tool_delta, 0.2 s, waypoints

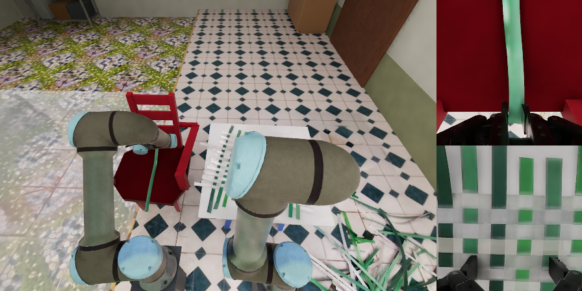R 132 905 521, 0 100 0, -97 0 24, 87. L -413 1029 866, 1 95 30, -100 0 5, 19. Camera 908, -1 77 64, 100 1 0

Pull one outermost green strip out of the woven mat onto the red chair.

R500500500500500500499 L508516524500498499482
